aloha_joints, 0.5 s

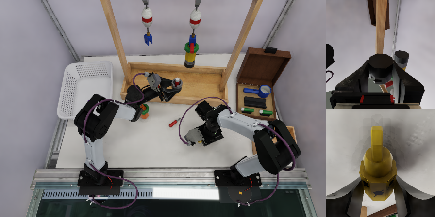R joints 33 83 44 -50 -1 -81, 196 -216 24, 0 2 -100, 91 42 1, 44. L joints -31 112 49 78 37 -10, 371 -35 194, 36 -91 21, 93 37 -1, 47. Camera -180 3 948, 50 2 -87, 0 -100 -2
[-0.535, 1.950, 0.860, 1.353, 0.641, -0.166, 0.53, 0.572, 1.448, 0.765, -0.877, -0.014, -1.420, 0.50]

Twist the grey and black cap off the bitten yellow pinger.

[-0.535, 1.950, 0.860, 1.353, 0.641, -0.166, 0.36, 0.572, 1.448, 0.765, -0.881, -0.014, -1.420, 0.74]
